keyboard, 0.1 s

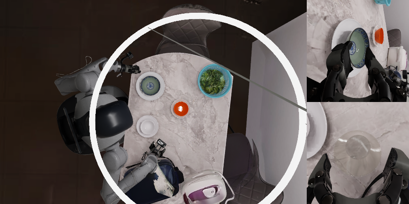R 95 1898 -334, 31 87 39, 79 0 -61, 97. L -56 1841 236, 90 41 -12, 33 -85 -42, 21. Camera 1975, 3 100 0, 100 -3 0

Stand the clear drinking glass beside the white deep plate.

R> a3 r14 s3
